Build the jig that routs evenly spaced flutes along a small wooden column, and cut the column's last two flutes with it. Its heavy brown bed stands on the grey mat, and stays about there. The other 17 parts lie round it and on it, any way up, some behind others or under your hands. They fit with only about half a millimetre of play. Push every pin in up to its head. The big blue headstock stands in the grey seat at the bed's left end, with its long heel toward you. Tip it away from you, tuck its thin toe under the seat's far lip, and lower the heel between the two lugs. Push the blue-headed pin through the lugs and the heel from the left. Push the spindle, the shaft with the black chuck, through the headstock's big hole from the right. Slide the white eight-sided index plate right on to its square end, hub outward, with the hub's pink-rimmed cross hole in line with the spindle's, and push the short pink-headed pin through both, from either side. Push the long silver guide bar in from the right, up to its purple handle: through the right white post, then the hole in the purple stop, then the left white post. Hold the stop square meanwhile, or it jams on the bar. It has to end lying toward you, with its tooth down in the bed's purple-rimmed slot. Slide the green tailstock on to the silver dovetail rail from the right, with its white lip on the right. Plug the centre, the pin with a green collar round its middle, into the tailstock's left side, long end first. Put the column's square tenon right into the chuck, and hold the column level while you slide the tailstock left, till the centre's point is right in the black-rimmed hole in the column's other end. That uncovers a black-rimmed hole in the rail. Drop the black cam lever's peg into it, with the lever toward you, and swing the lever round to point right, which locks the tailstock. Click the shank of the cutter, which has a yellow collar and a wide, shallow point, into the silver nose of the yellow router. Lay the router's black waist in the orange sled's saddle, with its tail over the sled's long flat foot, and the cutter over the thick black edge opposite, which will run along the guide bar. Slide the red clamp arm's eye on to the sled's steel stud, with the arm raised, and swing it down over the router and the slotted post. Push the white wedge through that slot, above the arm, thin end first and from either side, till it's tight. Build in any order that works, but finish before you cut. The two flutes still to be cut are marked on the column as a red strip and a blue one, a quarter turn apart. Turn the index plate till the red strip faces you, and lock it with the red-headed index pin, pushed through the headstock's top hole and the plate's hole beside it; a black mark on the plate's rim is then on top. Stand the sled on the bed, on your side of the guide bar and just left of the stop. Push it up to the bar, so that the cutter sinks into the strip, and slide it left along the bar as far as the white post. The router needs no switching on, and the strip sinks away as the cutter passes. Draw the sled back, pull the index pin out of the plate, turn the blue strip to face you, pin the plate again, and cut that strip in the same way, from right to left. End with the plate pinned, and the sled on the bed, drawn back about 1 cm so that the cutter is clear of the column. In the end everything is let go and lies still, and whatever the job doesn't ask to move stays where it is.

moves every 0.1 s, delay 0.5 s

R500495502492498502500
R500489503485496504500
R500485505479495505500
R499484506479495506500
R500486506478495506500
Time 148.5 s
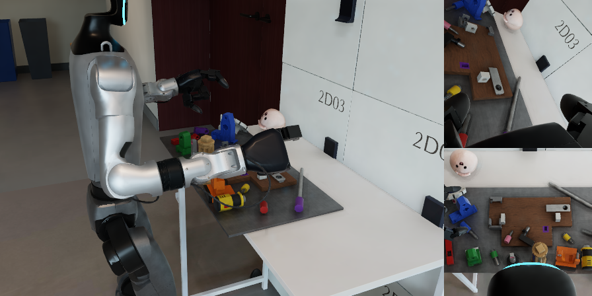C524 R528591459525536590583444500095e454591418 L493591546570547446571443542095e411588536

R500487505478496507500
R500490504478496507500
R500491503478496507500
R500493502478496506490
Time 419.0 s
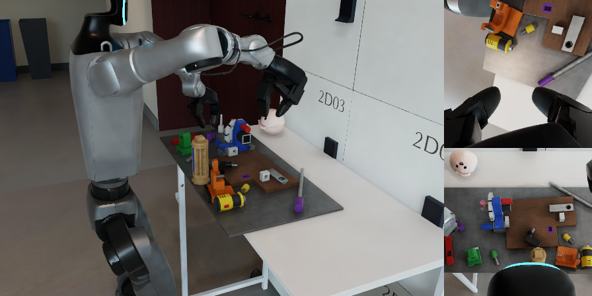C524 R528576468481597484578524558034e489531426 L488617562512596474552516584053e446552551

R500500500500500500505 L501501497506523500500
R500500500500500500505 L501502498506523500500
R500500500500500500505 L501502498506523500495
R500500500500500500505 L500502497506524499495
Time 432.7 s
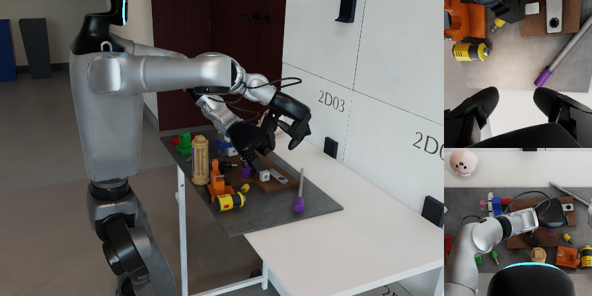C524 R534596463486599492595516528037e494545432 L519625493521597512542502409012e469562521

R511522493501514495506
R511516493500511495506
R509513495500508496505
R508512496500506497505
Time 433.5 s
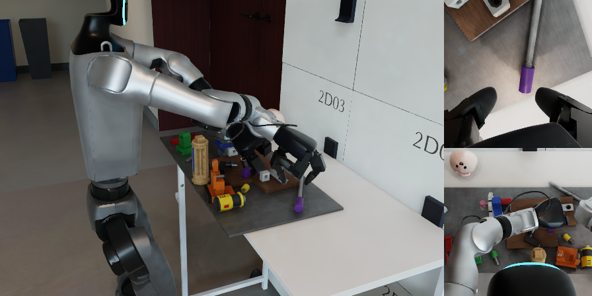C524 R542613458496600499599504487041e494564441 L519625493521597512542502409012e469562521

R505506498499502498505
R504506498499502498505
R504503498498500498505
R503500499498499498505
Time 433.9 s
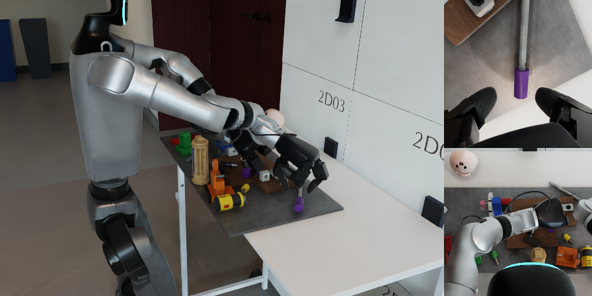C524 R544618457498600500598502480041e493567445 L519625493521597512542502409012e469562521

R502499499498498499505
R501499501498498499505
R501499501498498499505
R501499500498499499505
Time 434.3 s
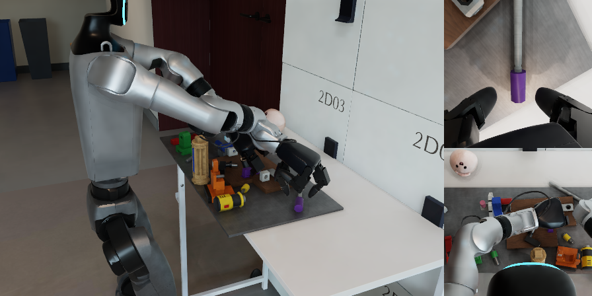C524 R545620456499600501597501476041e492568447 L519625493521597512542502409012e469562521

R501498499498499499505
R501498500499499499505
R501498500500499499505
R501499501500499499505
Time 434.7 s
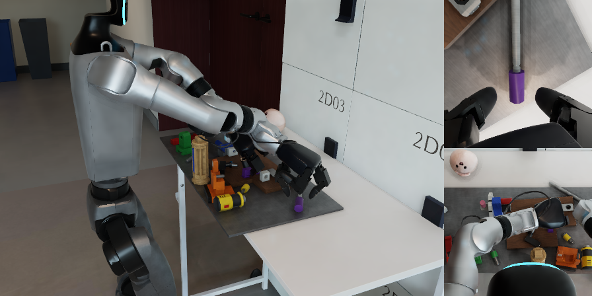C524 R545620456500600501597501476041e492569447 L519625493521597512542502409012e469562521

R501499500500500500505
R500500500500500500505
R500500500500500500505
R500500501500500500505
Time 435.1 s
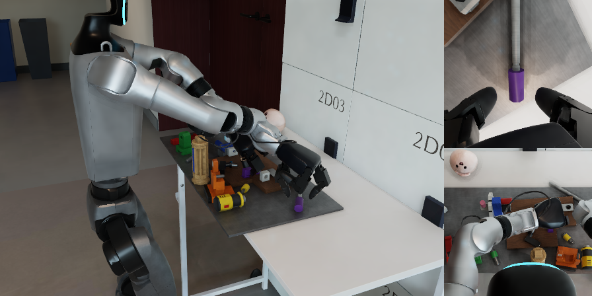C524 R545620456500600500597500477041e492569448 L519625493521597512542502409012e469562521

R500501500500500500505
R499506500500501500505
R499510500500500500505
R499511499500501501505
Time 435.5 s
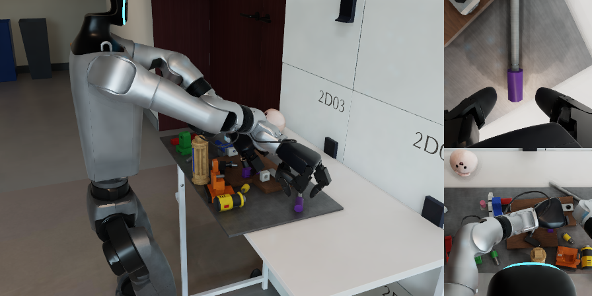C524 R545620456501600499597499477041e492569447 L519625493521597512542502409012e469562521

R500509499500501500505
R499509499500500500505
R499508499500500500505
R499508499500500500505
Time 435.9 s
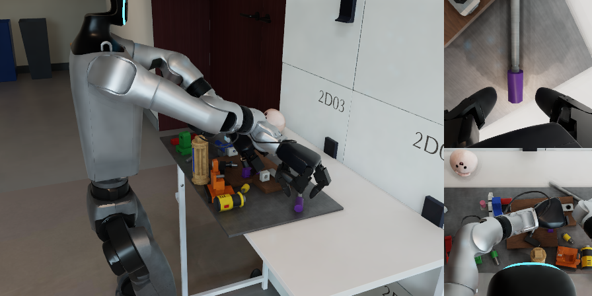C524 R545621456501600499597499477041e492569448 L519625493521597512542502409012e469562521

R499509500500500500505
R499508499500500500505
R499505499500500500488
R499502499500501500488
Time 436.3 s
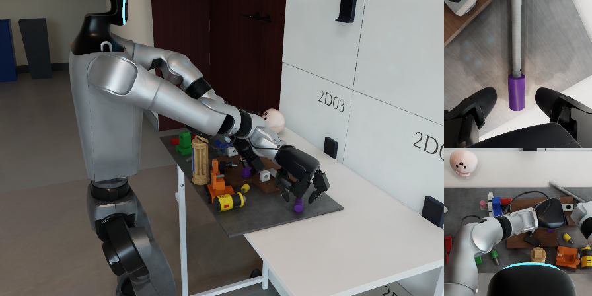C524 R545624456501600499597499477041e491571451 L519625493521597512542502409012e469562521

R499502500500500500491
R499502499500500501495
hold
hold
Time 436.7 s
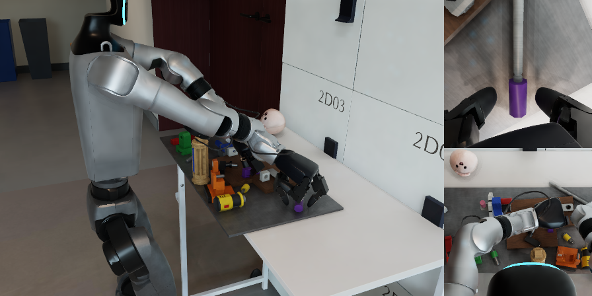C524 R545627456501600500597499477041e490572452 L519625493521597512542502409012e469562521

hold
R500500499499500500467
R500500499499500500467
R500500500500500500478
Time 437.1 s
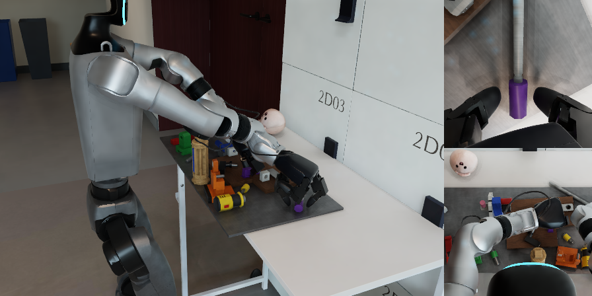C524 R545627457501600500597499477034e490572452 L519625493521597512542502409012e469562521

R500500501500500500486
R500500501500500500486
R500500500500500500486
hold
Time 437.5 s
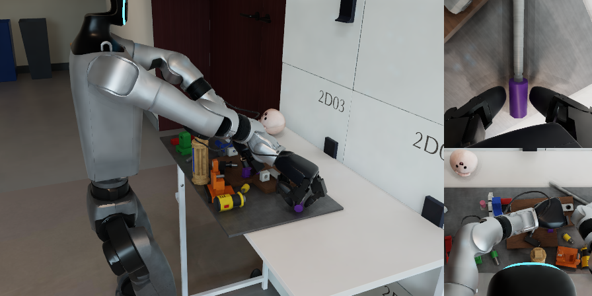C524 R544627456500600500597500477021e490572452 L519625493521597512542502409012e469562521

hold
hold
hold
R500490499
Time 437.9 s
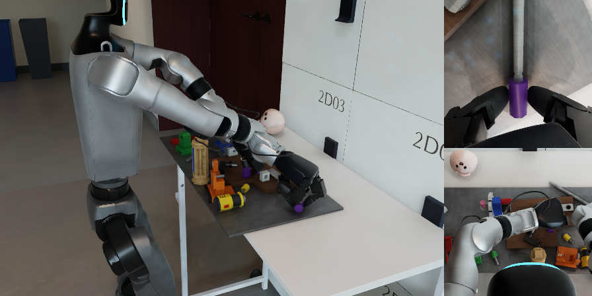C524 R544627456500600499597500477017e490572452 L519625493521597512542502409012e469562521

R501480498
R503475497501499499490
R504477500503496500490
R513487493504490499490
R520494488506485498490
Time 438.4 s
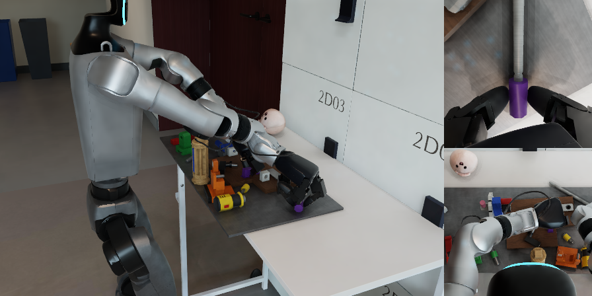C524 R545626456501600499597499477017e490571451 L519625493521597512542502409012e469562521

R521500484506481498490
R519500482504479499490
R512502481502479502490
R507501481500479503490
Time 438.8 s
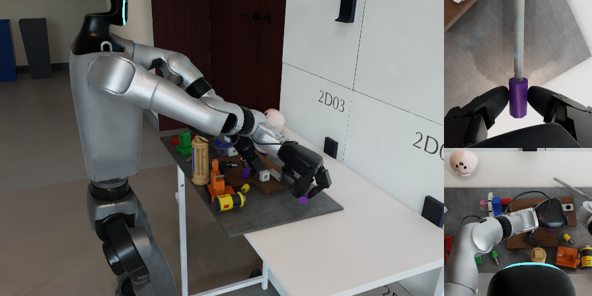C524 R546619453502600499598498479017e492568444 L519625493521597512542502409012e469562521

R500502479499481505490
R497502482499483505490
R496502485499487505490
R496501488499490504490
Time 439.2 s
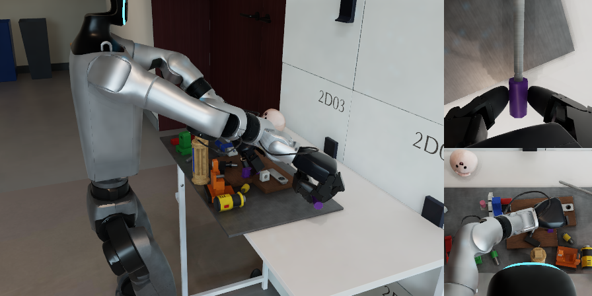C524 R553619445501600504600499503017e492566434 L519625493521597512542502409012e469562521

R496500490499493504490
R497499490499495503490
R497500491500496503490
R498500490500497502490
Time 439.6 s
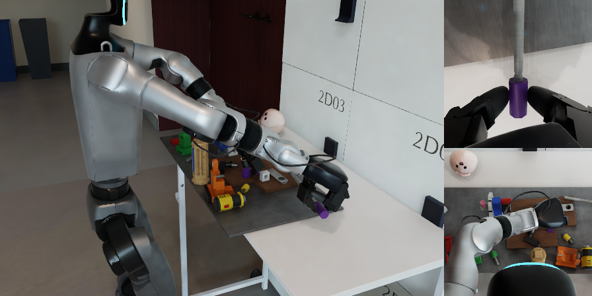C524 R552620439495600501598505521017e491564428 L519625493521597512542502409012e469562521

R498499490500497502490
R498499491500498502490
R499498494
R501498496
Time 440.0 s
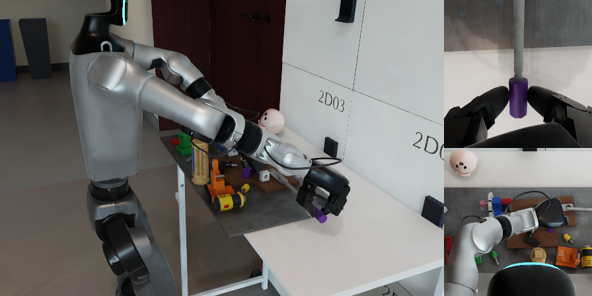C524 R550621437490599498594510531017e491564426 L519625493521597512542502409012e469562521

R502498497
R502498498
R502498499
R502498499
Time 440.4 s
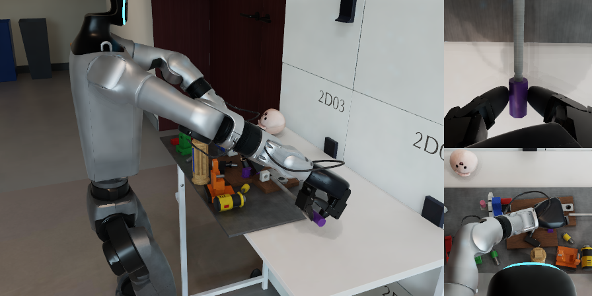C524 R549622434487599496592514536017e490563425 L519625493521597512542502409012e469562521

R501498499
R501498500
hold
hold
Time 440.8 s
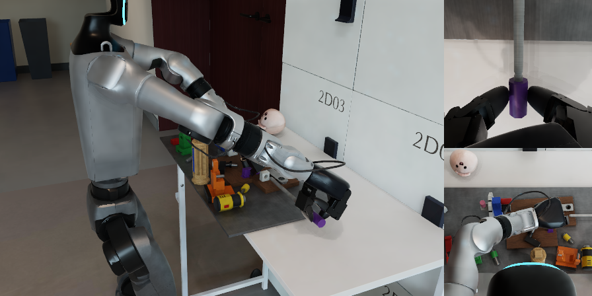C524 R549622434486599496592514536017e490563425 L519625493521597512542502409012e469562521

hold
hold
R501502503500498500490
R501503506500495500490
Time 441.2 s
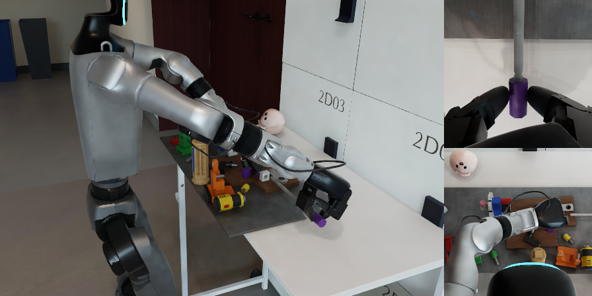C524 R549621433487599497592514536017e490563425 L519625493521597512542502409012e469562521

R501504508500494500490
R501504508500493500490
R501504508499495500490
R501503506499497500490
R500502505
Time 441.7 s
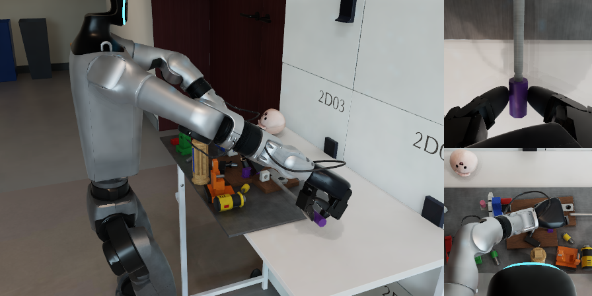C524 R549621434487599497592513536017e490563425 L519625493521597512542502409012e469562521

R501502506
R501501505
R501501504
R501500502
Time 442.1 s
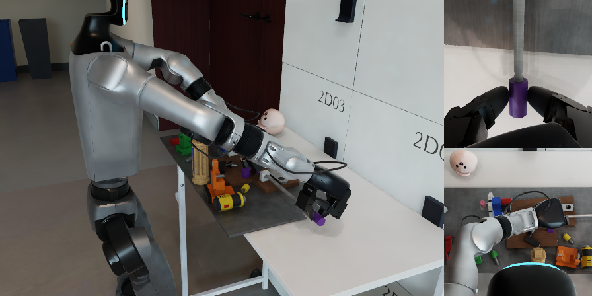C524 R549623437486599498590513541017e491565427 L519625493521597512542502409012e469562521

R501501503
R502501504
R502501505
R500499504
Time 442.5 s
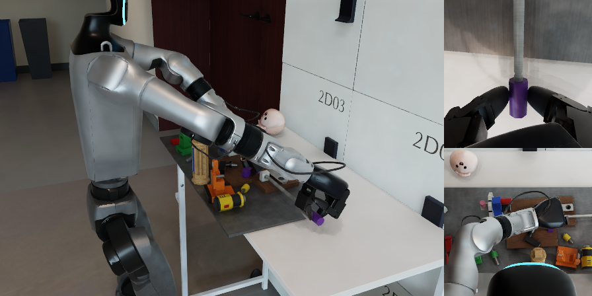C524 R549624439486599498590514541017e491565428 L519625493521597512542502409012e469562521

R497497505
R497497505
R499498504
R500499503
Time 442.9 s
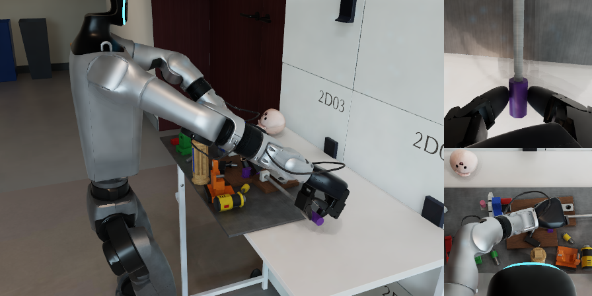C524 R549624439486599498590514541017e491566429 L519625493521597512542502409012e469562521

hold
hold
hold
hold
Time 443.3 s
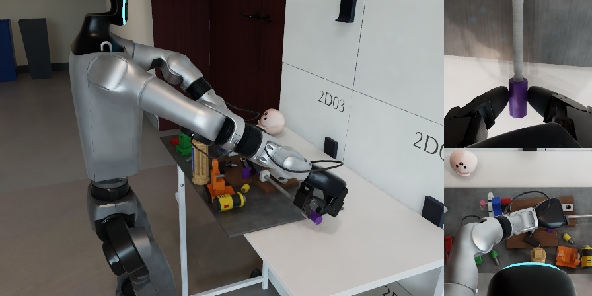C524 R549624440486599498590514541017e491565428 L519625493521597512542502409012e469562521

hold
hold
R497500506 L500500499502499499491
R493501512 L499499499503497497491
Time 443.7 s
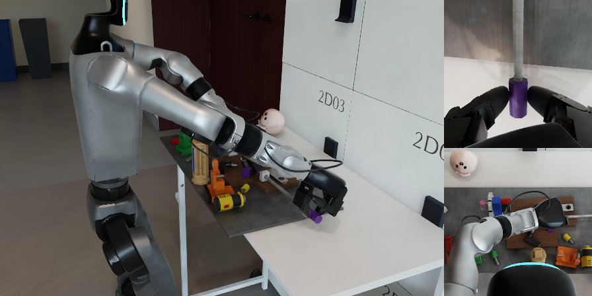C524 R549624440486599497590513541017e491565428 L519625493521597512542502409012e469562521

R492501516 L499499500503498497491
R491501518501500499490
R494500512
R496500509502500496490
R497501507504500494490
